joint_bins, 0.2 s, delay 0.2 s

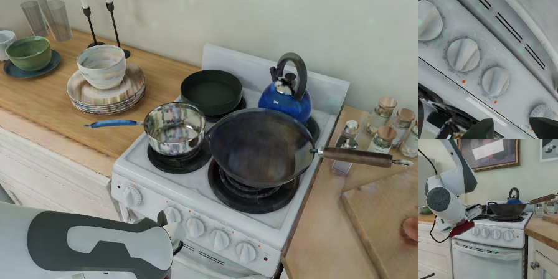R joints -3 -9 -14 -163 125 136 36, 451 -29 157, 81 37 -45, -57 70 -44, 42. Camera 164 -352 861, 60 35 -72, 50 -87 -1

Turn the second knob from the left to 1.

132 136 131 125 166 117 135 126
